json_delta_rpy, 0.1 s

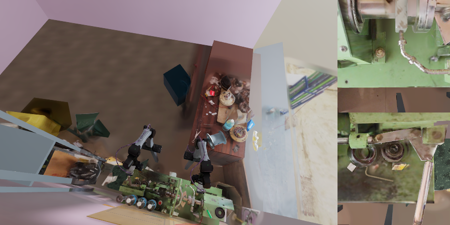R 275 -272 310, 47 0 -88, 1 -100 0, 93. L 272 272 319, 48 0 -88, 0 -100 1, 93. Camera 361 44 1713, -42 -10 -90, -23 97 0

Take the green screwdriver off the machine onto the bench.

{"left": {"position": {"x": 20.2, "y": 12.4, "z": -1.4}, "rotation": {"roll": 1.2, "pitch": -1.5, "yaw": 4.9}}}
